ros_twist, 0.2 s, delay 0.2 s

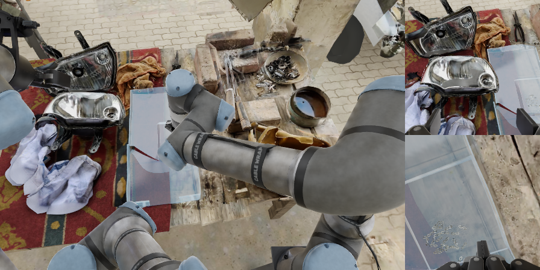R 431 57 85, 2 -1 -100, -25 -97 0, 2. L 377 363 429, 49 0 -87, -2 -100 -1, 88. Camera -38 17 923, 50 -2 -87, -1 -100 2

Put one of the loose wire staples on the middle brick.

right_twist: {linear: {x: 0.003, y: 0.001, z: 0.000}, angular: {x: 0.00, y: 0.00, z: 0.00}}
right_gripper: {position: 0.000}
left_twist: {linear: {x: 0.000, y: 0.000, z: 0.000}, angular: {x: 0.00, y: 0.00, z: 0.00}}
left_gripper: {position: 0.088}
